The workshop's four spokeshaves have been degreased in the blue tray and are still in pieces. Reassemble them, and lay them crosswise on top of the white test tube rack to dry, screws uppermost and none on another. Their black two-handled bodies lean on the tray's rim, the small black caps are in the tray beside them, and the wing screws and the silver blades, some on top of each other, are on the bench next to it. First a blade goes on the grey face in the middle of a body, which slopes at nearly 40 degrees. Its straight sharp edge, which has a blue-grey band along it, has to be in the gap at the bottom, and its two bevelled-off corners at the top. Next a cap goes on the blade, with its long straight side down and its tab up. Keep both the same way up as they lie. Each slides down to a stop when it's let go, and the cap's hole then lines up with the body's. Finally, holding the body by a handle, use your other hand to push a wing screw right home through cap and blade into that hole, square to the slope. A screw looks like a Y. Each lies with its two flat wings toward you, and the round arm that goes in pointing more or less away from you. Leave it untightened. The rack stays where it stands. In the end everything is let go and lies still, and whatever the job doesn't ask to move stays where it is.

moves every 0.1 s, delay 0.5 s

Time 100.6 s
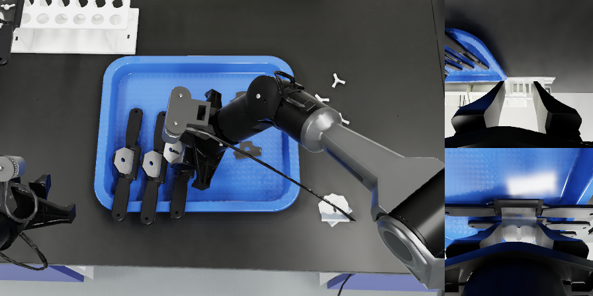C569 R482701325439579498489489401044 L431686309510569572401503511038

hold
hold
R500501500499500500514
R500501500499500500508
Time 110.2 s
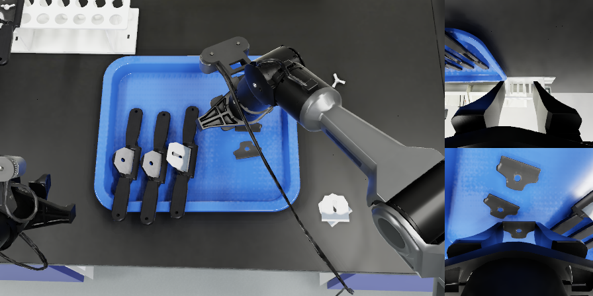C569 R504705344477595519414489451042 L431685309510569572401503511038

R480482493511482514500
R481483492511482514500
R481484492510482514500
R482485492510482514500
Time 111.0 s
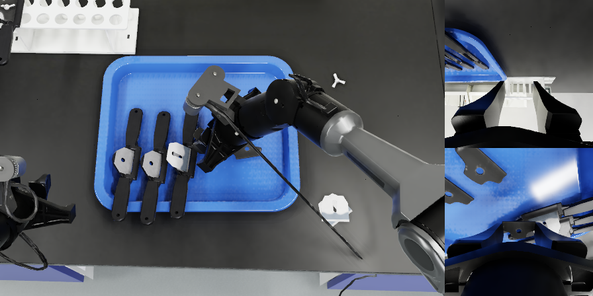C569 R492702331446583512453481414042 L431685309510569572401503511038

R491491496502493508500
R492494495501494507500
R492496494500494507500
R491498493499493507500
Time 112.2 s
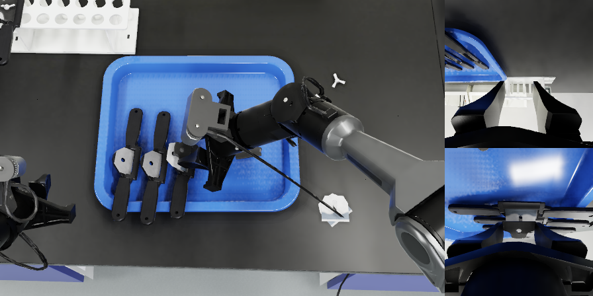C569 R485700325429570502488492401042 L431685309510569572401503511038

R496494498497501503500
R497495500498501503500
R498496501
R499497500
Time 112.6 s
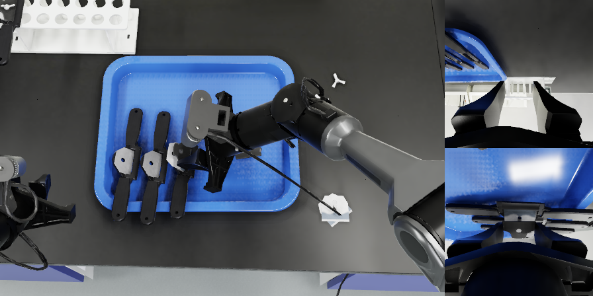C569 R484701325428570502490492401042 L431685309510569572401503511038

hold
hold
R499502500
R498506500
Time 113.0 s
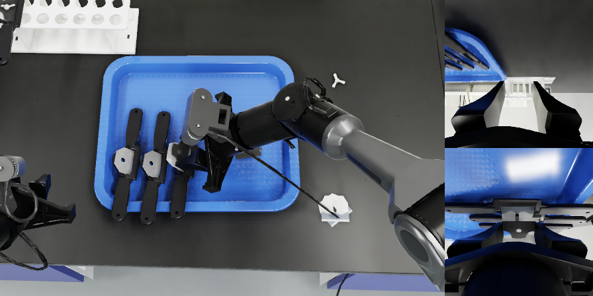C569 R484700325426568500489488401042 L431685309510569572401503511038

R498508500
R499509500
R498510500
R497510499
R498509499
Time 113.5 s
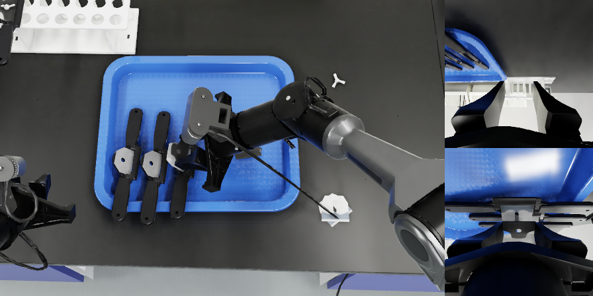C569 R484699325426567500489488401042 L431685309510569572401503511038

R498506499
R499505499
R500504499
R500504499
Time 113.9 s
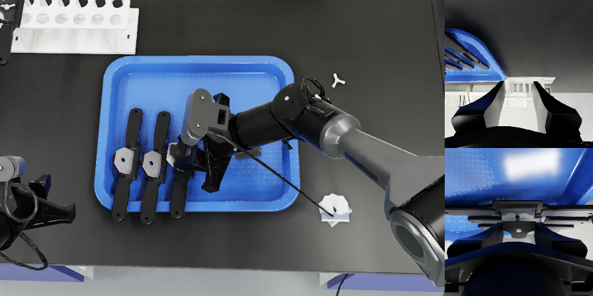C569 R483701325425566499490487401042 L431685309510569572401503511038

R500503499
R500503498
R500503498
R501502499
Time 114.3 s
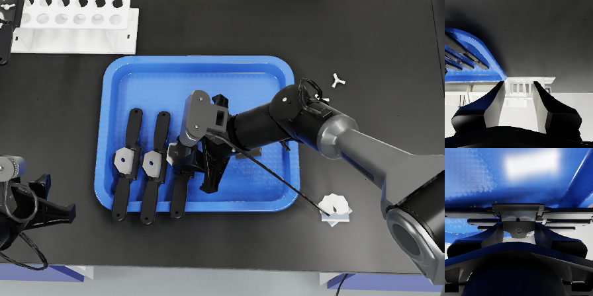C569 R482702325425566499490487401042 L431685309510569572401503511038

hold
hold
hold
R500500500500500500514 L508502499
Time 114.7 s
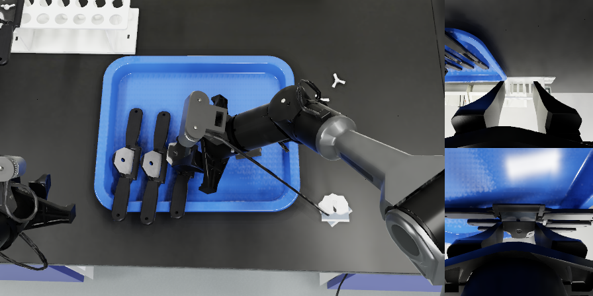C569 R482703325426567500489488401042 L431685309510569572401503511038

R500500500500500500508 L516504497499500500500
L524506496498499499500
L526508495496498500500
R505492501501501499500 L530508495496497501500
R510485502501503498500 L533508495496497501500
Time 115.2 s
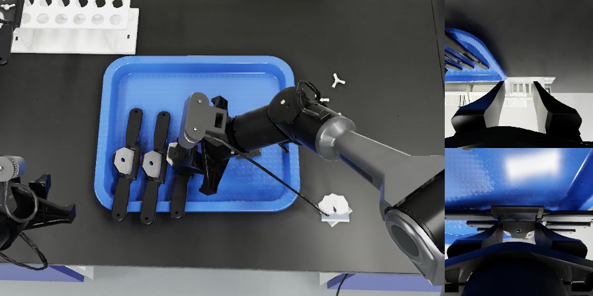C569 R482703325426567500489488401042 L431685309510569572401503511038

R510484502501503498500 L523506496498497502500
R516485505503508497500 L522507496498497503500
R522489507504512495500 L525508496498497504500
R523491509505514494500 L524506496498497504500
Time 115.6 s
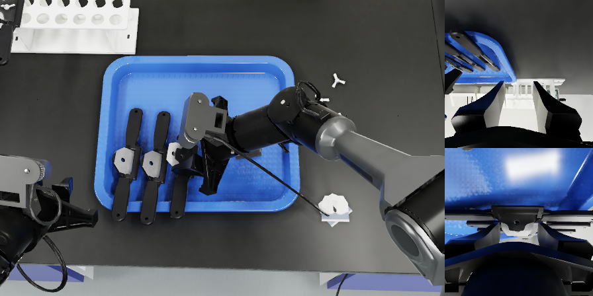C569 R482703324426567500489488401051 L440687308512570571401504513038

R524492511506516493500 L525506497499497505500
R526493512507517493500 L525506497499497506500
R522495510507515494500 L519505499500496506500
R525495512509517495500 L519504499500496506500
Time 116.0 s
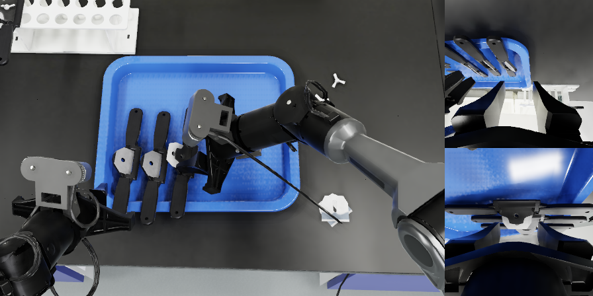C569 R486699324428569504484489402051 L453689306514572568401506514038

R530494514511519495500 L521503499500496506500
R535494517513522496495 L521503499500497506500
R538492519514523496495 L518502499501497505500
R539493520516523497494 L512501499501496505500
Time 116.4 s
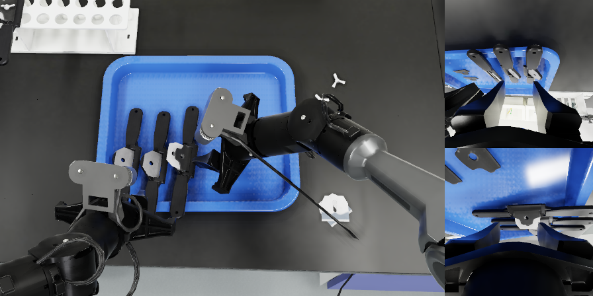C569 R493697326434573518468495406051 L467692305515575564401507514038

R540493521517524499500 L507500500501495505500
R541494522518523500495 L498497502502495505500
R543493524519523501500 L489495502502496505500
R544493524520523503495 L484494503503496505500
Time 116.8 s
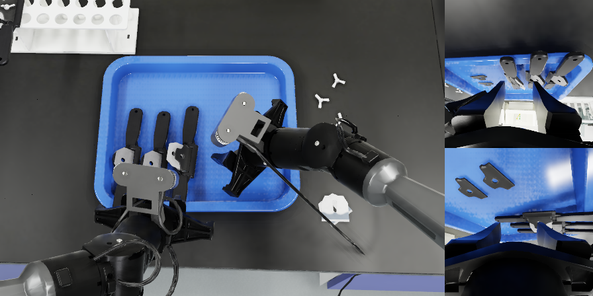C569 R502697327443574535450503414048 L479695303515577562401507515038

R544492525521521504500 L483493503503496506500
R529488522518513502500 L483493503503496506500
R528486523519512504500 L483493503503496505500
R533486523521513505500 L485494503503497504500
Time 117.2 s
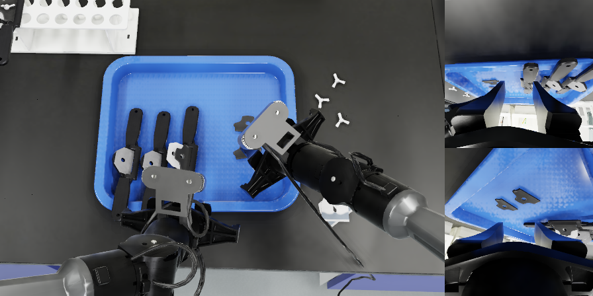C569 R515697330456570556430512430042 L487697302515578560401507515038

R527485521519511505500 L489494502502498503500
R526486521519510506500 L492496502502499502500
R526489521518509506500 L495499501
R523490519517508506500 L497500501
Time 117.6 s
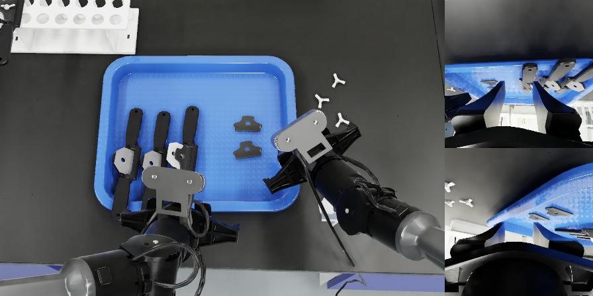C569 R528700333469563571416516449038 L486697302513579560401506513038

R516492518516506506500 L498501500
R511492516515503506500
R508493515514502505500
R504491513513500505500
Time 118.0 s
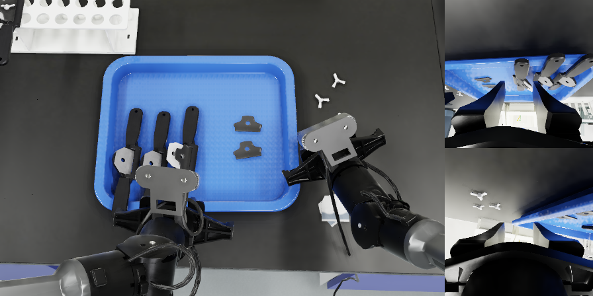C569 R539700336478554581408515465038 L483695303510578562401503511038

R499488512512498503500
R496489511511497503500
R495490510511497503500
R495492510511497503500
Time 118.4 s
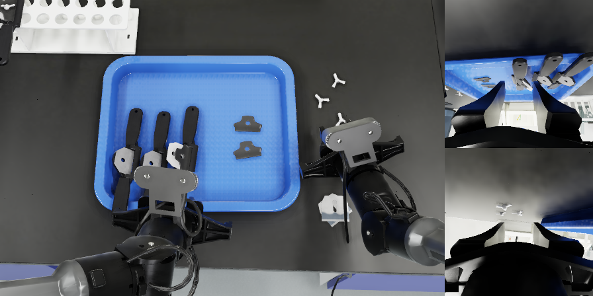C569 R548703339485548586403510477038 L483695303509577563401503512038

R495492510511497503500
R494491510511497503500
R493489509510496503500
R492487509510496502500
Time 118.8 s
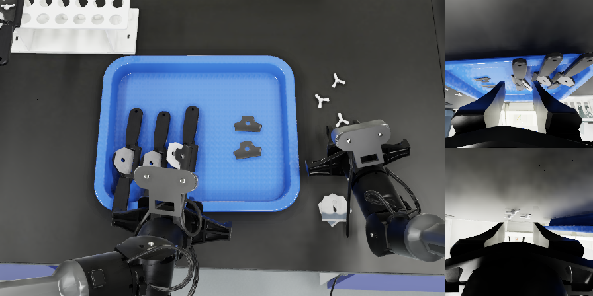C569 R551705340486547587402507481038 L483695303509577563401503511038

R491485509510495502500
R490485508511495501500
R490484508511495501500
R490484508511495501500
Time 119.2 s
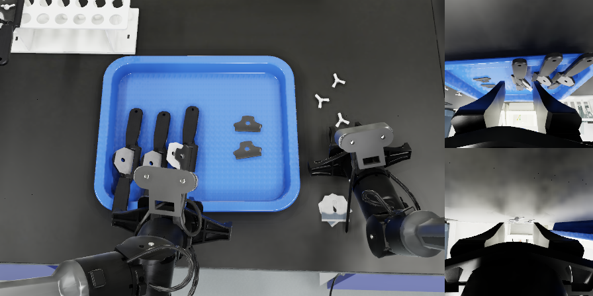C569 R553707340488546588401505483038 L483695303509577563401503511038

R491485507510496501500
R494486506508497501500
R496488505506498501500
R498491504504499501500
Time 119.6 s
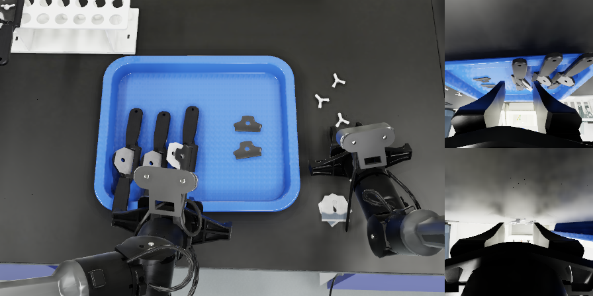C569 R553708340487546588401504484038 L483695303509577563401503511038

R500494503503500501500
R501496502
R500497502
hold
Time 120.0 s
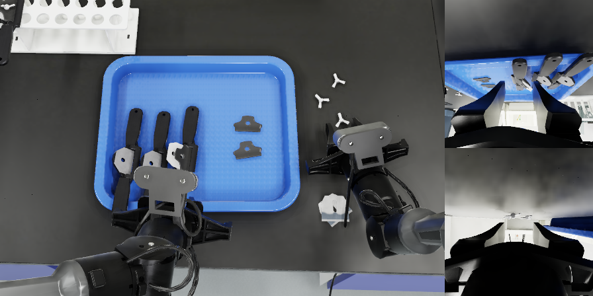C569 R551706341484541590402505480038 L483695303509577563401503511038

hold
hold
R505502504494501499500 L500506507
R509503507490501498500 L501512514
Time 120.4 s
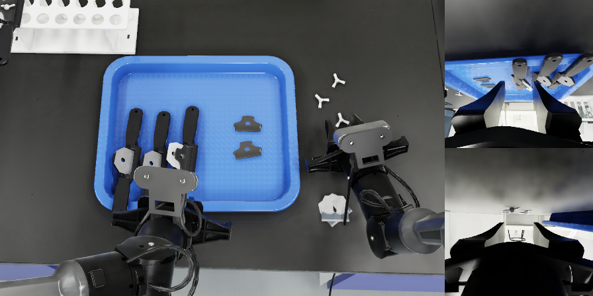C569 R550704342483538591402505480038 L483695303509577563401503511038

R507502506490500497500 L501512513
R503505503492499497500 L501514513
R501506502495498498500 L501514512
R501506502496499498500 L501514512
R500503502497499499500 L501511508
R500505501 L501510505
